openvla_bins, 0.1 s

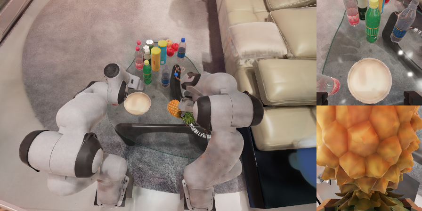R 174 62 1146, -41 85 33, 76 11 64, 54. L -172 -116 1076, 9 12 99, 97 23 -12, 78. Camera 1175, 0 -51 -86

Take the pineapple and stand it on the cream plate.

122 125 128 126 130 130 44 131 129 127 130 129 129 255
